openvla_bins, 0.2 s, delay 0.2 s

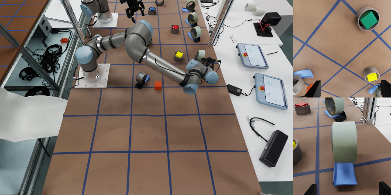R 427 -246 1197, 12 -42 90, 99 13 -7, 88. L -55 -579 1135, 35 66 66, 72 -64 26, 88. Camera 989, -1 -50 -86

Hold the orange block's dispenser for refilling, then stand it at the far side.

128 128 128 128 128 128 255 128 128 128 128 128 128 254
